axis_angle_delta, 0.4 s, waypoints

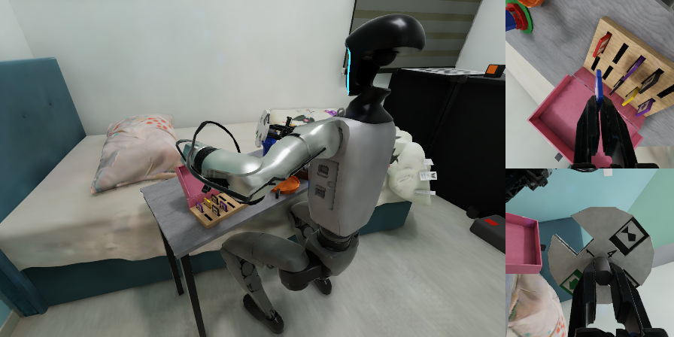R 234 67 326, 23 92 31, -1 -32 95, 15. L 219 245 202, 42 -45 -79, -32 74 -59, 4. Camera -272 501 563, 70 -51 -49, -59 -81 0

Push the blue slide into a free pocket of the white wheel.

right rotation: 0.20 0.75 -0.63 0.1; gripper: 0.0
left position: -0.7 -3.3 1.5; rotation: -0.92 0.05 0.38 27.5; gripper: 0.0
